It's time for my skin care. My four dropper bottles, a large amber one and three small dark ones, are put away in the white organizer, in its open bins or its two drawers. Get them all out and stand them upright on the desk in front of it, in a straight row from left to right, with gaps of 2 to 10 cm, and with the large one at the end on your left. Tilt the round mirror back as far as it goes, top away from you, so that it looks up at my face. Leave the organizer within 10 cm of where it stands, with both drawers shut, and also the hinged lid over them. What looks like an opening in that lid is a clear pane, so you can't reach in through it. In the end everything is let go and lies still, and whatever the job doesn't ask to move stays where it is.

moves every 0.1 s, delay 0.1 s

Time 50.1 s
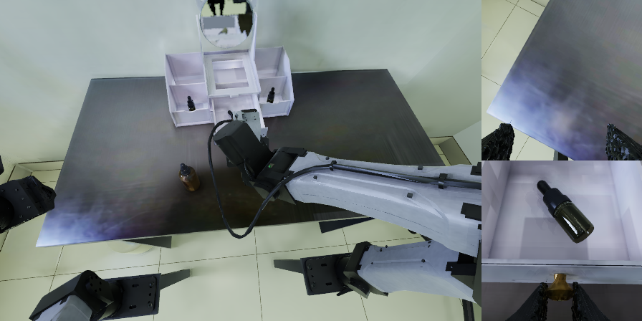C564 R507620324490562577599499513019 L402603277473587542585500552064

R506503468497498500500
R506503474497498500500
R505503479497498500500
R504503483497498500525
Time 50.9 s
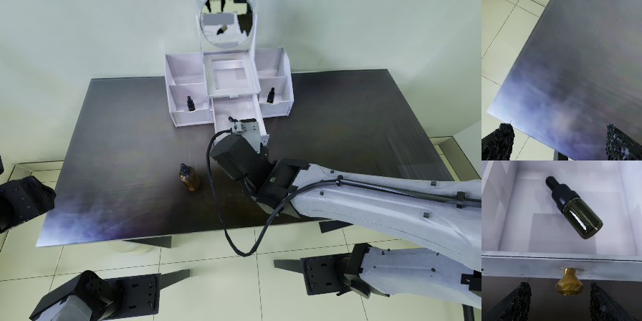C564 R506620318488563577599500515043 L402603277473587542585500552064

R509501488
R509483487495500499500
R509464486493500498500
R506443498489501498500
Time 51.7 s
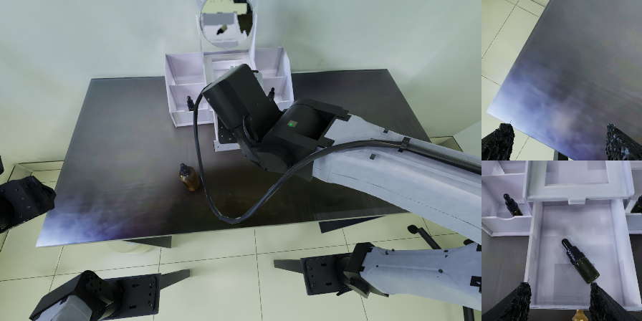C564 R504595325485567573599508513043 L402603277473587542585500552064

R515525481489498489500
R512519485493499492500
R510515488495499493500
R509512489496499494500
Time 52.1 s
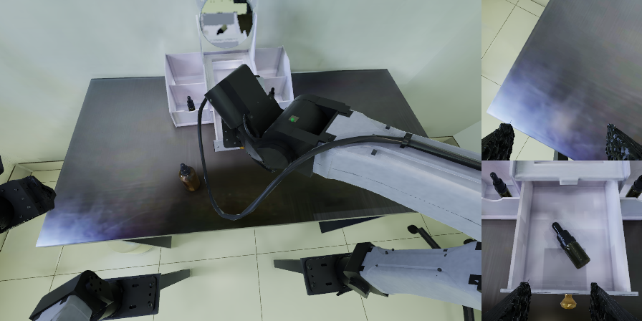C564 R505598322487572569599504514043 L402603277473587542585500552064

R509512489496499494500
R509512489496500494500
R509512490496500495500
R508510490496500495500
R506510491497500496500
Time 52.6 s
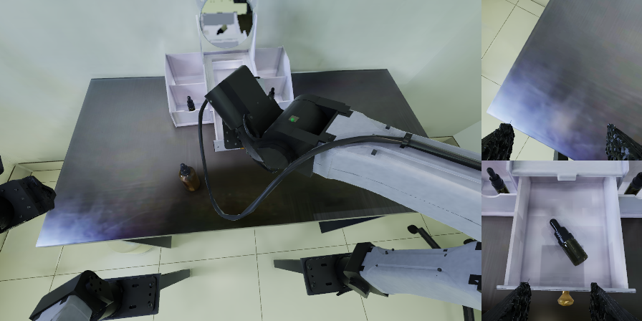C564 R506599322488573568599503514043 L402603277473587542585500552064

R506509492497500496500
R505508492498500497500
R505508492498500497500
R505508492498500497500
R505508492498500497500
R505508492498500497500
R505507493498500497500
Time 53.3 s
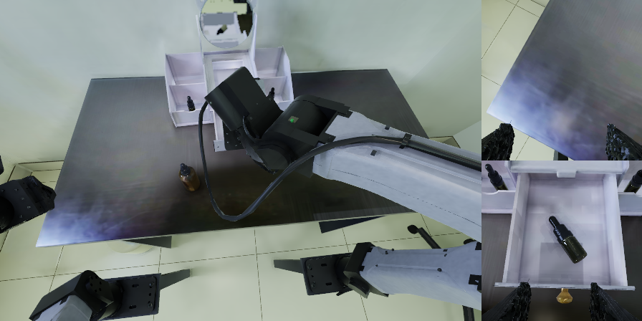C564 R506600321489574567599501515043 L402603277473587542585500552064

R505504496
R504501498
R503500499
R503499499
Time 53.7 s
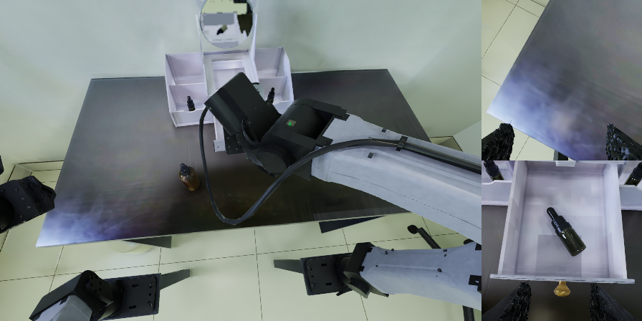C564 R507601320490575566599500515043 L402603277473587542585500553064

R503499499
R503499499
R503501499495496498500
R503502499490490495500
R503502503487486494500
R501499509485484494500
R500499513485483494500
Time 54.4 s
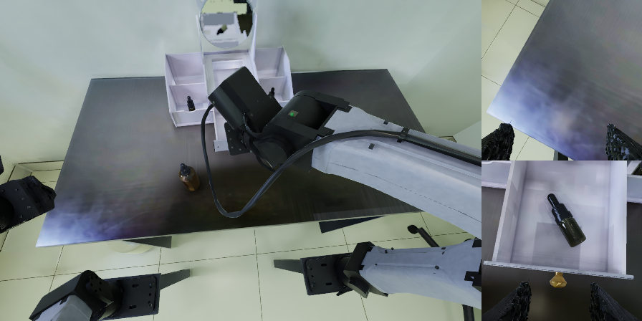C564 R508603320489581558597497523043 L402603277473587542585500553064

R499500513484482494500
R500501513483482494500
R500501514483481494500
R500501514483481494496
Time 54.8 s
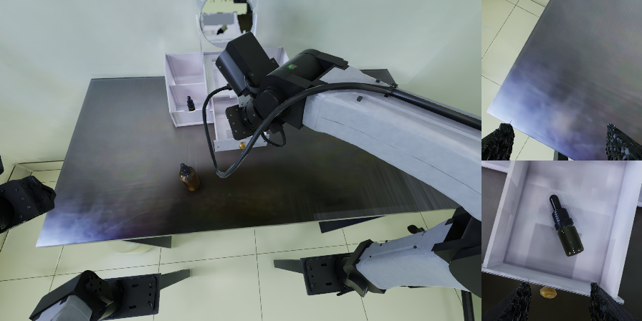C564 R508603326487589544593496537043 L402603277473587542585500553064

R501502512482481494500
R501503510482481494500
R502503507481481494500
R503505503481482494500
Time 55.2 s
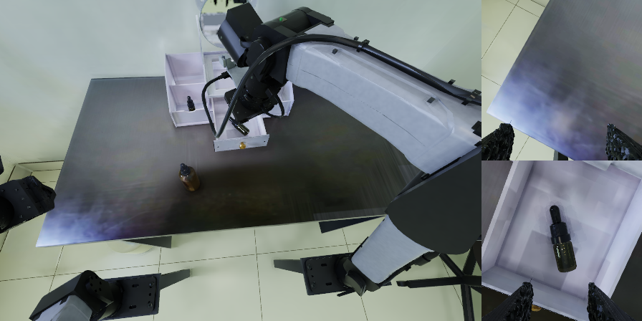C564 R507603333487595528586497551040 L402603277473587542585500553064

R503507500481482494500
R505507494485487496500
R506508490487490497500
R506508488489493498500
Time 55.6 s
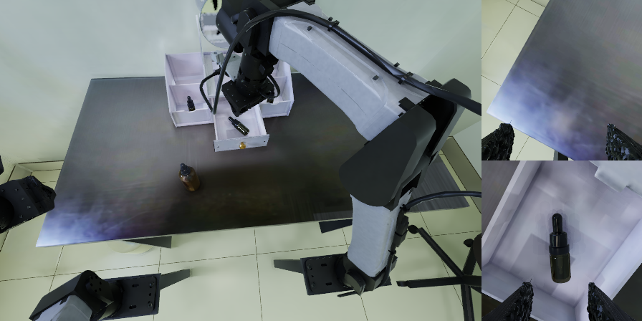C564 R506605337489598515578499563040 L402603277473587542585500553064

R503507494492495499500
R502509497493496499500
R503510498493496499500
R502507499494497500500
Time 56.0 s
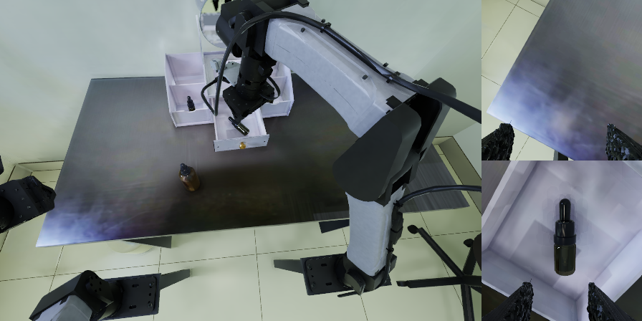C564 R507608335491599508574501567040 L402603277473587542585500553064

R503503499495498501500
R502500499496499501500
R502499499497499502500
R502500499497500502500
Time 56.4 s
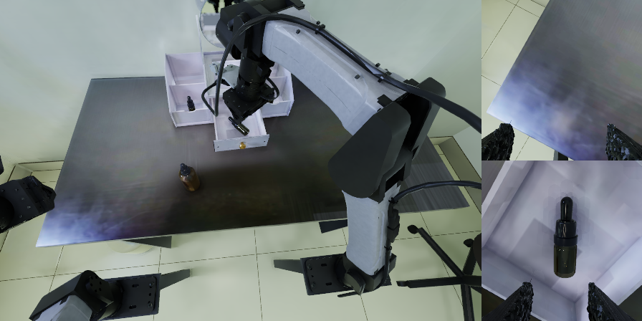C564 R507609335492599506573502569040 L402603277473587542585500553064

R502501499496500501500
R502501499496500501500
R502501499497500501500
R502501499497500501500
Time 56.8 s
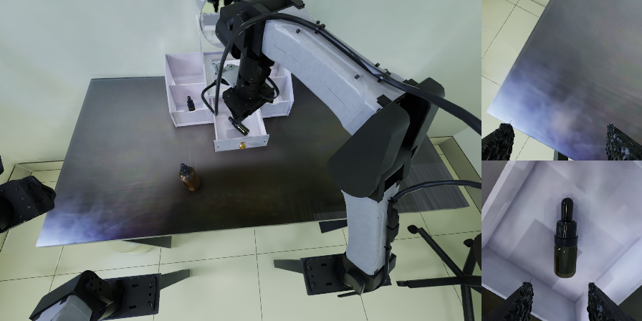C564 R507609335492599506572502569040 L402603277473587542585500553064

R502501499497500501500
R502501499497500501500
R503501499497500501500
R503501499497500501500
R502501499497500501500
R502501498497500501500
R501501498497500501500
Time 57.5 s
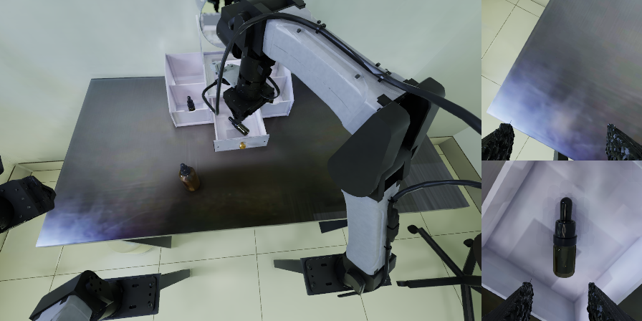C564 R507609335491599506572503569040 L402603277473587542585500553064

R501501498497501501500
R502501499
R502501499
R502501499
R502501499
R502501498
R501500499
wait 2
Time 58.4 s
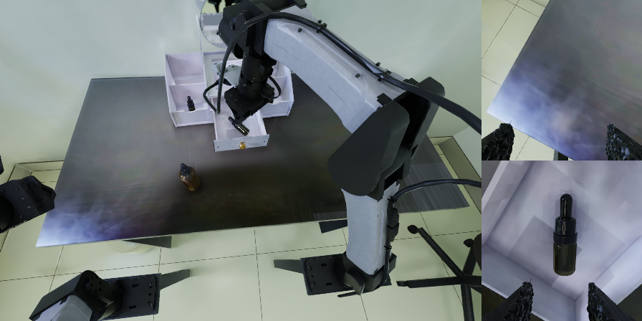C564 R508609334491600504573504568040 L402603277473587542585500553064

hold
hold
R500512500
R501522501
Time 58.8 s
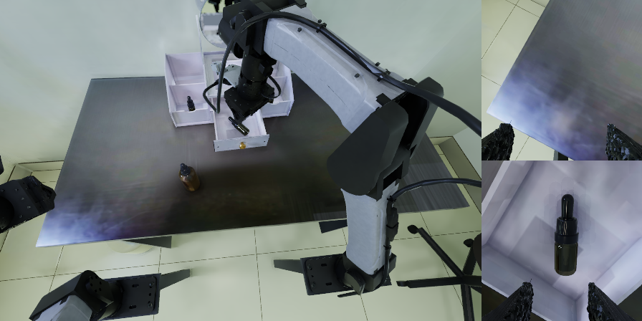C564 R507609334491599503573505568040 L402603277473587542585500553064

R502530501
R501525503
R498512507505499503500
R496506508506499504500
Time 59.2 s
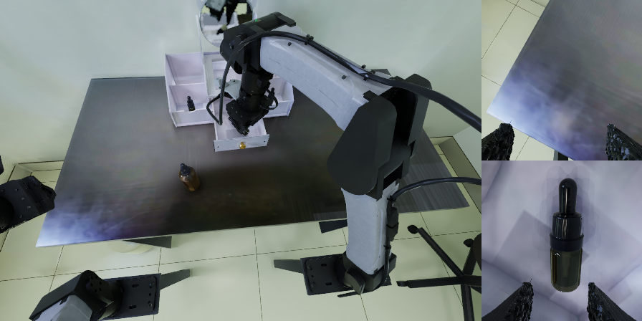C564 R509620333494600498573506568040 L402603277473587542585500553064

R495503507506499504500
R496503505505499503500
R497502504505499503500
R497501503505499503500
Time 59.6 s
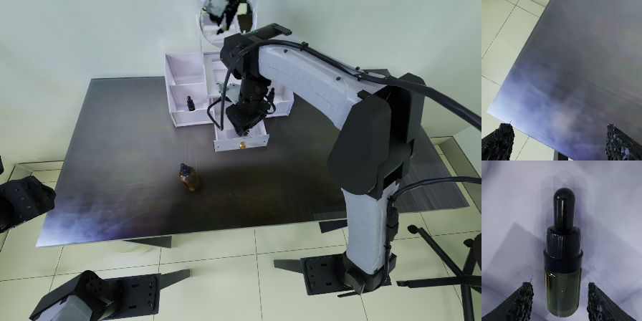C564 R509623334493600499573506568040 L402603277473587542585500553064

R498502502504499502500
R497500503504499503500
R498499502504499503500
R498499501504499502500
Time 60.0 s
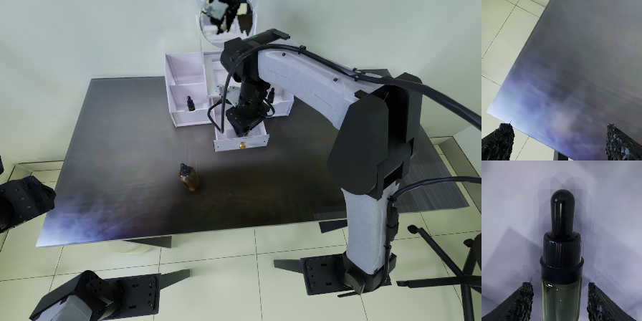C564 R509625334493600500573506568040 L402603277473587542585500553064

R498499501504499502500
R498499501503499502500
R498499501503499502500
R498499501503499502500
R498499501503499502500
R498499501503499502500
R498499501503499502500
R498499501503499502500
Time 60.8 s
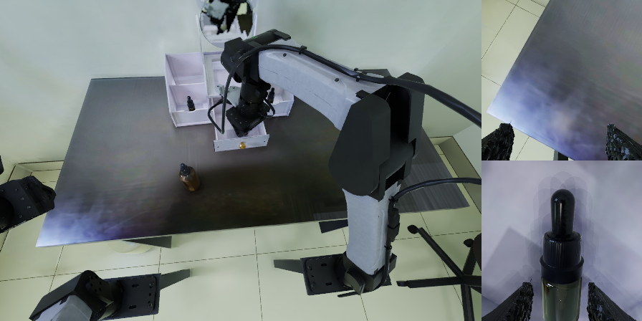C564 R509625334492600500573505568040 L402603277473587542585500553064

R498499501503499502500
R498499501
R498499501
R498499501
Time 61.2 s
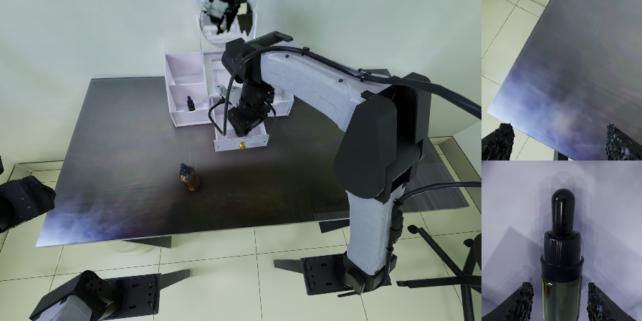C564 R509625334491600502573505568040 L402603277473587542585500553064

R498499501
R498499501501499500494
R498499501501499500494
R499499500500500500488
R500499499500500500488
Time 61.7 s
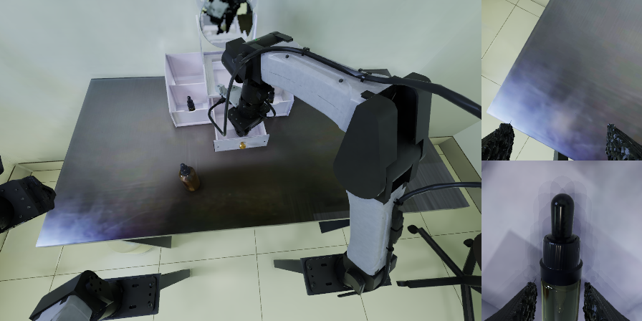C564 R508625334491600503573505569032 L402603277473587542585500553064

R500499499499500500488
R500498498499500499488
R500498498499500499488
R500498498499500500494
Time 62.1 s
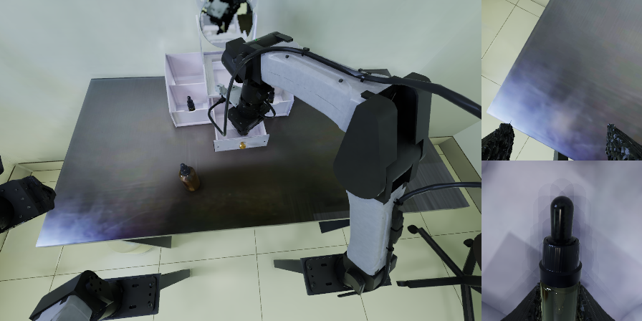C564 R508625334490599503573505569023 L402603277473587542585500553064

R500498499500500500494
R501483497499500499494 L507499504499503495500
R503469494497500498504 L515497508499507491500
R503455493497500498500 L521496510499510488500
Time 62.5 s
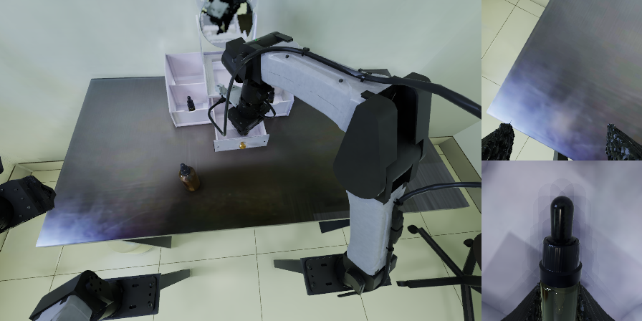C564 R508624334490599503573505569023 L402603277474586543585500552064

R504449488 L531495515498512484500
R507455478496501497500 L539496518496514482500
R509467473495501496500 L539495518496514483500
R509469466496501498500 L541494518496512484500
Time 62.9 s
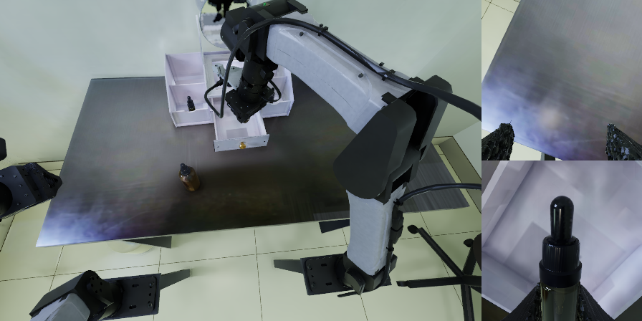C564 R508611335489599505572505569023 L408600283488588546590490543064

R506464461 L542494517496510484500
R505458455501501502500 L545490519496511484500
R501460462503500506500 L545490520496510483494
R497467472503499510500 L545490519495510484494
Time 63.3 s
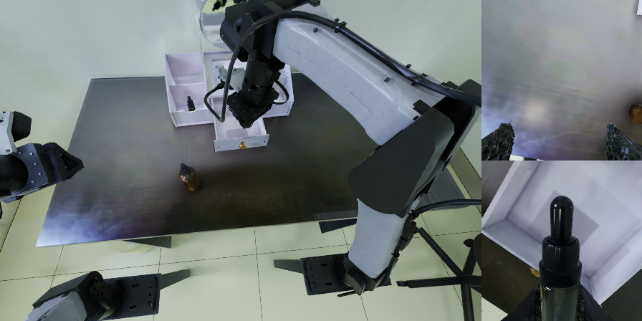C564 R509604325489599504571505570023 L419596292504589546593480531063

R492474483504498513500 L546491518495510484500
R491482491504498511500 L534494510495506487500
R484485498505498513500 L533494510495506487500
R478485502507497515500 L536492511494508487500
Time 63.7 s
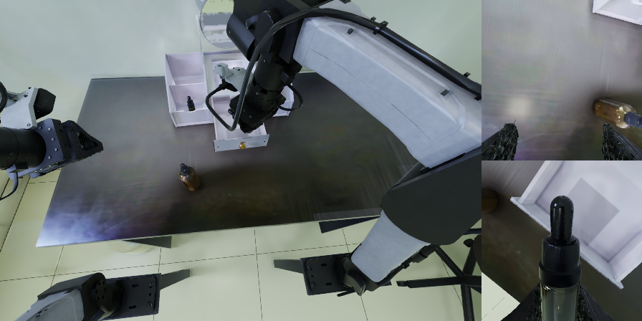C564 R508599319481598504570511571023 L429592299518588544593470523059

R473484503508495517500 L543489517494511486500
R478483502507496514500 L534493510494508489500
R474481503508495515500 L534493508494508488494
R471481503508495516500 L536491508493509488494
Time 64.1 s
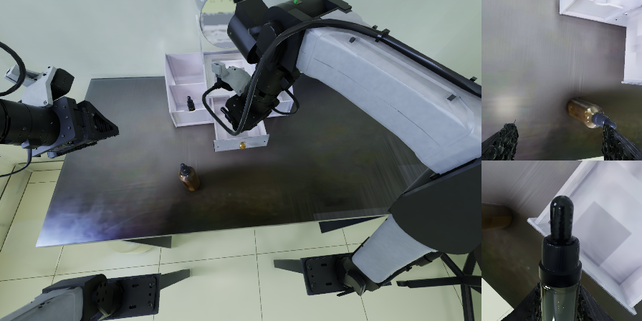C564 R503600320470595507567516573023 L438588306529586542591462515058

R467481503508494518500 L542487515493511486500
R473481502507495515500 L534493509493509489500
R472481503508495516500 L533493507493509488500
R470482502509495517500 L535490507493510487500
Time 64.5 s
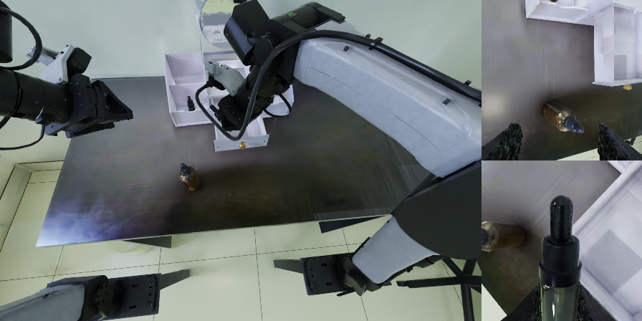C564 R497600321459591508562521576023 L446583313539583539589454508053

R468483501509495519500 L538486512493512486500
R467481502510494520500 L538490512493513486500
R468478503510495521500 L535495508492513486500
R471475504510495520500 L531499503492512487500
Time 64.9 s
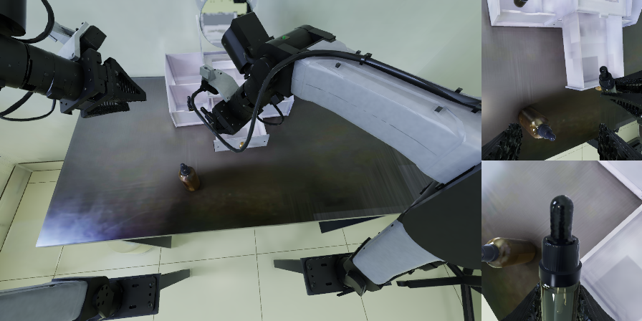C564 R491603321448585509556525579023 L454578320551579535584446500053

R474473503509496519500 L528500500493512488500
R478472502509496518500 L525502498494512490500
R481472501508497516500 L523504496495511491500
R484472501508497515500 L522506496495510492500
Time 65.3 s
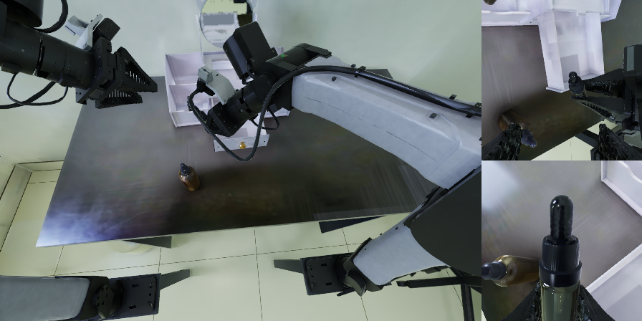C564 R486603322438578511549528582023 L460577323560575529579439496053

R485472502507498515500 L521507495495510493500
R487473501507498515500 L520507497495509493500
R488473501506498514500 L519506498496509493500
R488473502506498513500 L517506497496508494500
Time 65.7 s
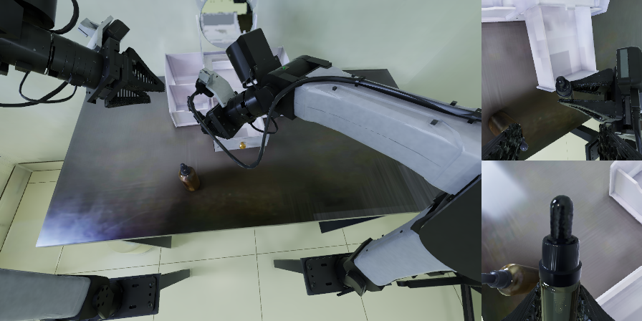C564 R484603321431571511544530585023 L463578324565572525575435493053

R489472502506499511500 L515504496497508495500
R491473502505499509500 L513503496497507496500
R493474501504500507500 L512503496497506497500
R494475501504500507500 L511504494497505497500
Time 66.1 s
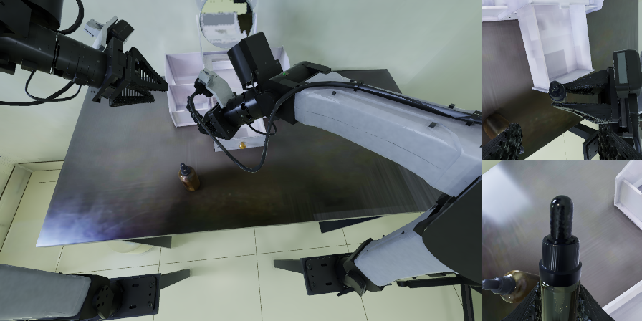C564 R482602321428568512542530586023 L464578325566571524574433492053

R495476501504500506500 L511506493496505497500
R495476501504500506500 L511506494496505497500
R495476501504500506500 L510506494496505497500
R495476501504500506500 L510506494496505497500
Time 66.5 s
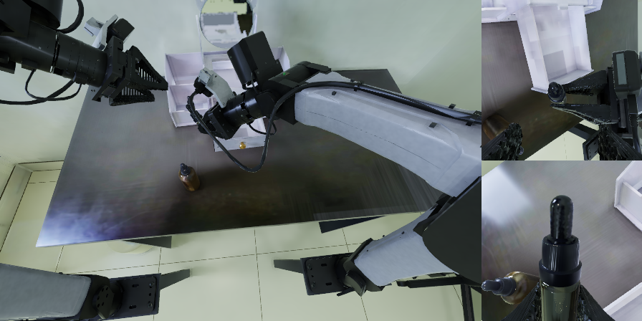C564 R482602321427568512542530586023 L464578325566571524574433491053

R495476501504500506500 L511506494496505497500
R495477501504500506500 L510506494496505497500
R495477501504500506500 L510506494496505497500
R496479501503500505500 L510506494496505497500
R496483501502500504500 L510506494496505497500
R496485501502500504500 L510506494496505497500
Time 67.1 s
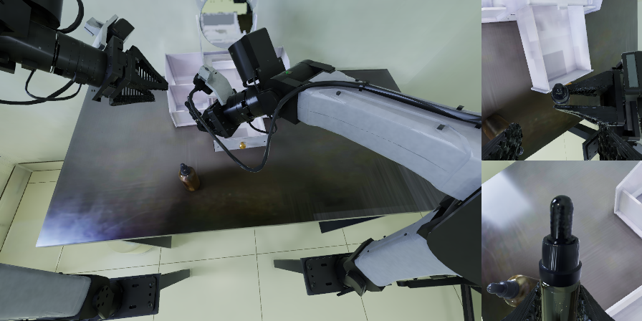C564 R482600321426566513541529586023 L464578325567570524574433491053

R497485501502500504500 L509506494496504498500
R497486501502501503500 L506505494496503498500
R497486501502501503500 L503503495498502499500
R497486501502501503500 L501502496
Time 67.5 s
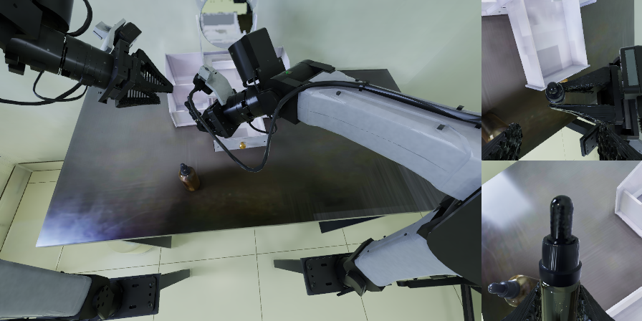C564 R482600321426566512541530586023 L467579324569569520572431490053

R497486502502501503500 L500502497
R497486502502501503500 L500502497
R497486502502501503500 L500503497
R497486502502500503500 L500503497
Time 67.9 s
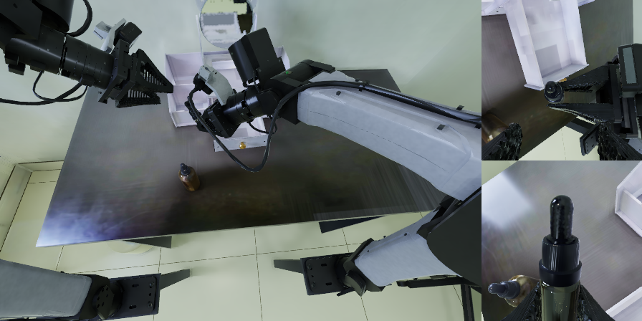C564 R482600321426566512541530586023 L467578324569569520572431489053

R497486502502500503500 L500503497
R497486502502500503500 L500502497
R497486501502500503500 L500503497
R497486501502500503500 L509511501
R497486501502500503500 L516518504
R497486501502500503500 L520523506
R497486501502500503500 L518522510
R497487501502500503500 L510515512501496500500
R497489502502500503500 L506513513501495501500
